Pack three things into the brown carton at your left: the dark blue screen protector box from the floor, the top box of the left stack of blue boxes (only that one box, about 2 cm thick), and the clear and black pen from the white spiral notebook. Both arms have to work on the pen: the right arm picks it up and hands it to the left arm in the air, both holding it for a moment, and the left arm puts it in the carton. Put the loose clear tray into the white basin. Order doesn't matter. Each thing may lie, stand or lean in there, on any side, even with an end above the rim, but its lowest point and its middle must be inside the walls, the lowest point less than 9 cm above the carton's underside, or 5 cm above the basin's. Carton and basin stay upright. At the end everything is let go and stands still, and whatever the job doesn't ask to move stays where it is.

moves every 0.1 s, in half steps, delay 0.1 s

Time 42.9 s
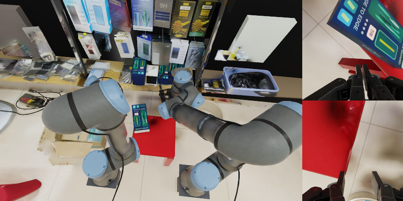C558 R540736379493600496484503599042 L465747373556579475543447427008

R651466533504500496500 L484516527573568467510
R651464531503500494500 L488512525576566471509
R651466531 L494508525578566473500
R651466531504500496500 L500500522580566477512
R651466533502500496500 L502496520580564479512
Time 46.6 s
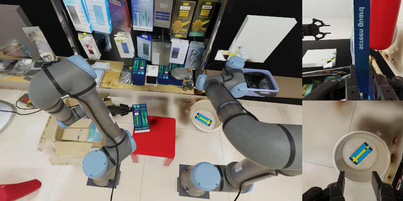C558 R605721392500600500485500599042 L479748385599507514493600499021

hold
hold
hold
L490482497
L478466496
L470456497
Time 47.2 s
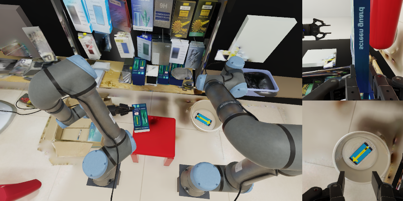C558 R605721392500600500485500599042 L478747385599507514493600499021

L472462498
L484478499
L492490499
hold
hold
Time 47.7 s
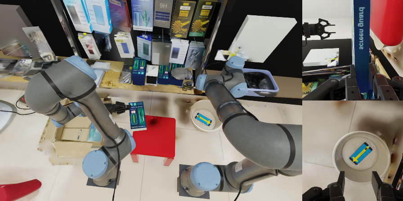C558 R605721392500600500485500599042 L474741385599507514493600499021

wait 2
L478498504494502503490
L455496508489504507490
L409496516479508516490
L383496518474510522490
L357510522473510532490
L351524523475510538490
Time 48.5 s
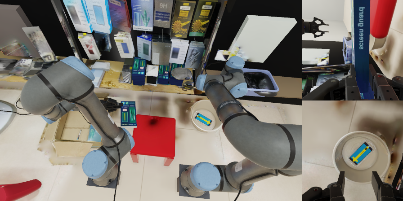C558 R605721392500600500485500599042 L457740388598519507482597486021

L349546523484508548490
L353558521489508553490
L361578516497508560490
L365586518502508564490
L373600515508510566490
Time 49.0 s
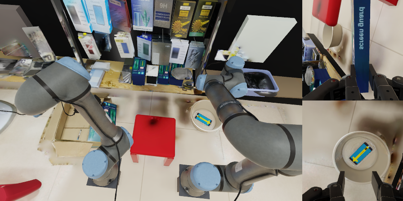C558 R605721392500600500485500599042 L424753392582557498444581480021

L379608515510512567490
L386616510512514569490
L391618512512516569490
L392618509510518569490
L393618511508518570490
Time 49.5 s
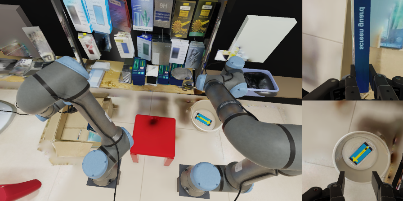C558 R605721392500600500485500599042 L396777395540591498409540493021

L402610509506518564490
L412602508505516556490
L448580503501510534490
L476564500502504518490
L498544500
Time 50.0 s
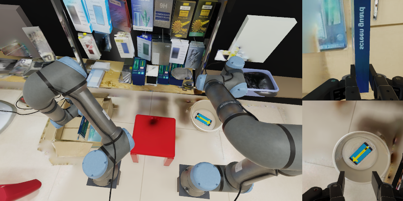C558 R605721392500600500485500599042 L377800397499600500400499505021

L498536502
L500522502500500500522
L500512502500500500522
L500504500500500500522
L500502500500500500513
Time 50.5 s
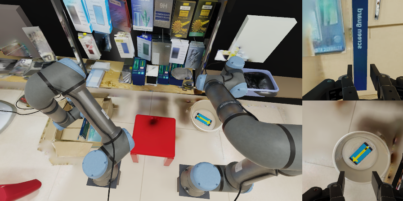C558 R605721392500600500485500599042 L377805397498600500400498505035

hold
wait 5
L500476500
L500450500
L523420514506492497500
L547408528512482495500
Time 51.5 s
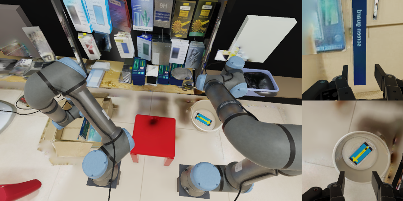C558 R605721392500600500485500599042 L377800397498600501400498505043

L591414554523466490500
L614428568531456487500
L633440579535450483510
L631440579534452481510
L631440577532452477509
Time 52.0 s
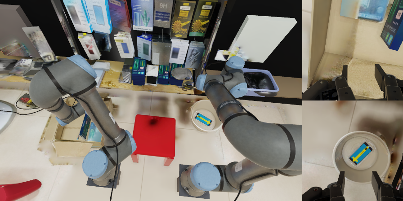C558 R605721392500600500485500599042 L399783411504598521403509476048

L631440577534452475500
L633438577532452471500
L633440577531454469500
L633440577529456465500
L633440577529458465500
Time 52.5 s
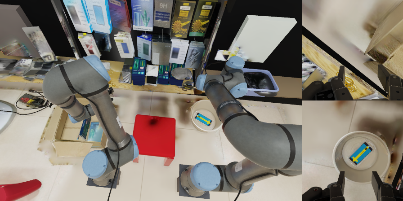C558 R605721392500600500485500599042 L429770429511587548423538449052

L633440577529460461500
L633440577529462459500
L631442577528464455500
L631440577528466455500
L616446568524470458500
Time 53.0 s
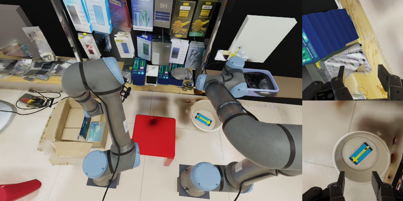C558 R605721392500600500485500599042 L459756446517569571458570442052

L606452561521474462500
L578466545514482471500
L561474535512488477500
L529486515505494490500
L513494507
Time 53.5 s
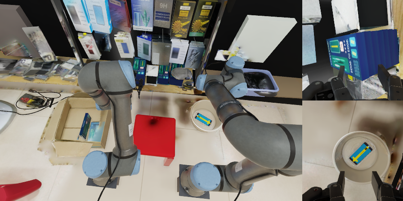C558 R605721392500600500485500599042 L478747458520554582487584448052

hold
hold
hold
L503514516504500500500
L505528534506500497500
L507548552508500497500
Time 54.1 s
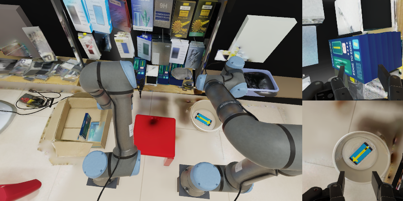C558 R605721392500600500485500599042 L479748460520552583488585449052

L507554558508500497500
L508552545508500499500
L505544530
L503534508
L500528502
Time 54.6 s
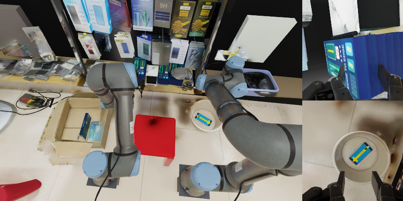C558 R605721392500600500485500599042 L480758470520548586489588454052

L499516484
L498506472
L497504460
L497502460
L498490472
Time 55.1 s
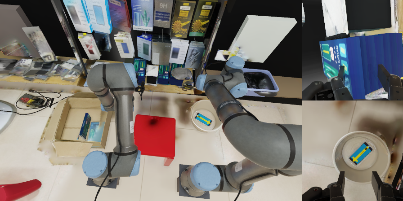C558 R605721392500600500485500599042 L480761465520547586489588454052

L499480484
L500480498
L498492498
hold
hold
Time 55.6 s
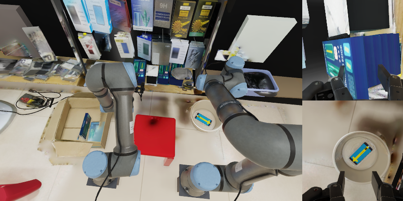C558 R605721392500600500485500599042 L480758462520548586489588454052

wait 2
L502496504514500495500
L503494510527500492500
L505494514539500491500
L505494514541500490500
L505496512533500491500
L503500508524500494500
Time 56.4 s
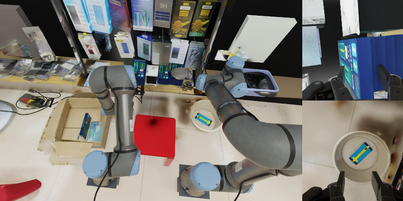C558 R605721392500600500485500599042 L480756465522525594494597476052

L501500506514500497460
L500500504512500497460
L500502502506500497460
L500504500502500500466
L500504500500500500477
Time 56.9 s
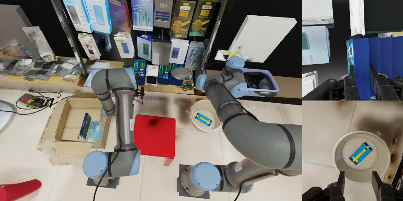C558 R605721392500600500485500599042 L481756466523514596497599487023

L500502500500500500477
L500502500500500500477
hold
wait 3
L499486494
L497472490
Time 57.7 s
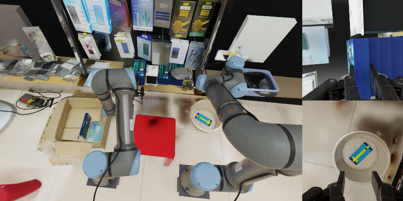C558 R605721392500600500485500599042 L481756466523514596497599487023

L497454484
L495448484
L497452486
L497462490
L499480494
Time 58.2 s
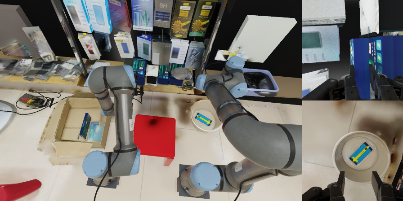C558 R605721392500600500485500599042 L480747462523514596497599486022

L500490498
hold
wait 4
L496490478
L492484457
L460480427493502507490
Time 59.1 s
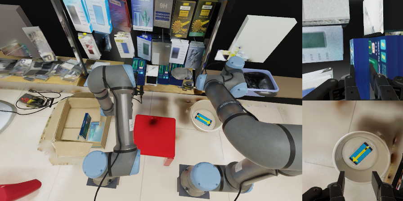C558 R605721392500600500485500599042 L480745460523514596497599487022

L432480416489502513490
L396482407482504522490
L384486410482504526490
L370490415478506528490
L370492419478506528490
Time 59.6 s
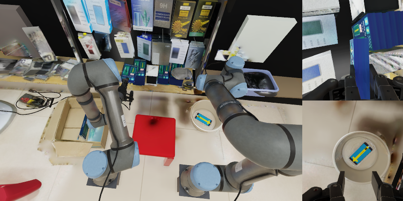C558 R605721392500600500485500599042 L461741441523527593483596476022

L367494421476508526490
L365494423476508526490
L370494431478508526490
L376494437478510526490
L407496452484508519490
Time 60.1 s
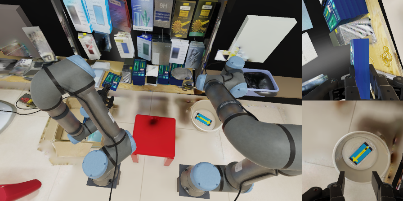C558 R605721392500600500485500599042 L430739424520548585461584461022

L433498464489506513490
L454500474493504509490
L452500476491504509490
L445498473489506511490
L437500469487506511490
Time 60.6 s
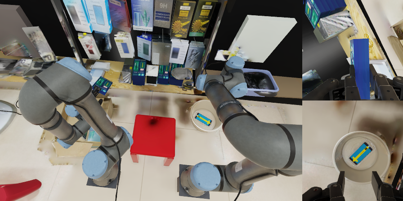C558 R605721392500600500485500599042 L415739416518558579451575456022

L406500456483512518490
L385502446478514522490
L362506440474520526490
L360510440470522525490
L354518442468528523490
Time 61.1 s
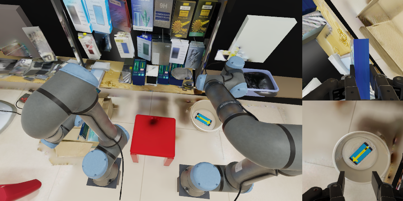C558 R605721392500600500485500599042 L392740405516573567436559451022

L357522444466530523490
L357538454462538521490
L360550460458542520490
L374578483453554510490
L390598502450560502490
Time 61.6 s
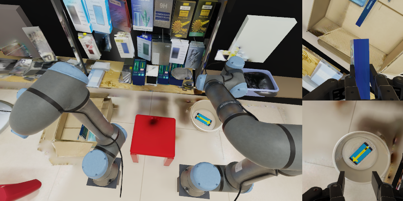C558 R605721392500600500485500599042 L359747395517591537414532460022

L418620529451568492490
L435628542453568486490
L454620544460558481490
L457606538468548481490
L473578518483526487490
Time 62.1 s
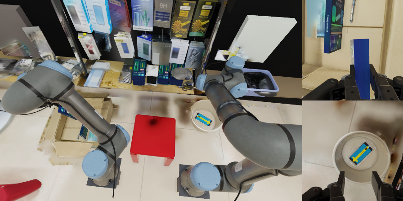C558 R605721392500600500485500599042 L342773401531595491405531494022

L481560510491512493490
L492540499
L490534499
L496520498500500500514
L496512498500500500513
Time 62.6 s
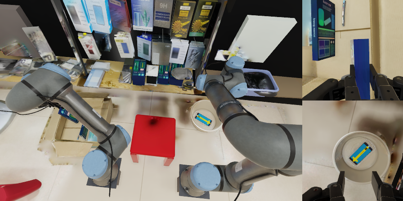C558 R605721392500600500485500599042 L338784403534592483406535500022

L498506500500500500513
L500504498500500500506
hold
hold
hold
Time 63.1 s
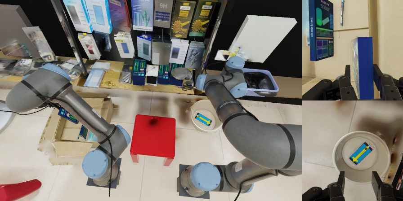C558 R605721392500600500485500599042 L337785403534592483406535501035

hold
L490482499
L480460500
L481448494
L493452487498498502500
L509476485
L515496489496498502500
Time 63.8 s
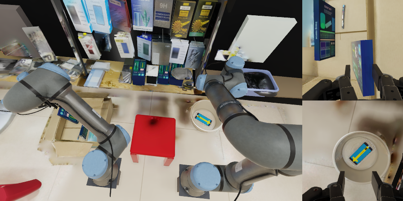C558 R605721392500600500485500599042 L335777401534592482406534500035

L515480493
L512450495
L496402502
L483378510502500498500
L471366517
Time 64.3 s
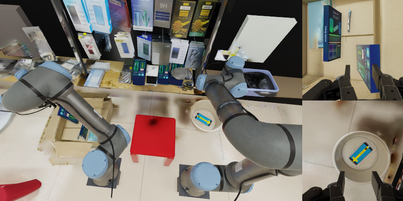C558 R605721392500600500485500599042 L337766400534592481406534499035

L469376517504502498500
L477410514
L483436510
L492470505
L496484502
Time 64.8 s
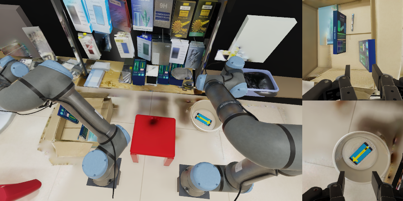C558 R605721392500600500485500599042 L332745403535592482406535500035

hold
hold
hold
hold
hold
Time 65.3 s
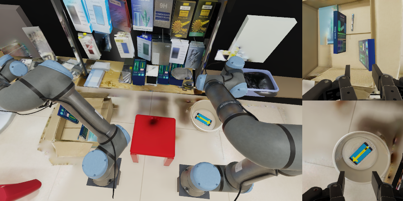C558 R605721392500600500485500599042 L332743403535592483406535500035

hold
hold
hold
hold
hold
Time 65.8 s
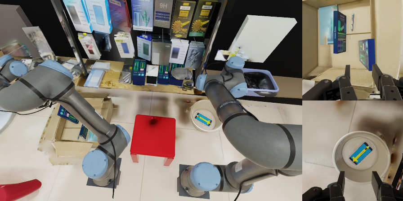C558 R605721392500600500485500599042 L332743403535592483406535500035

hold
hold
hold
hold
hold
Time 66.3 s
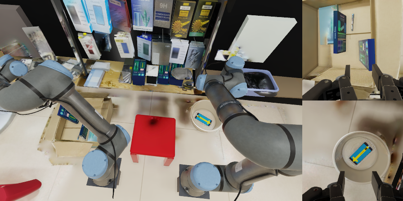C558 R605721392500600500485500599042 L332743403535592483406535500035

done
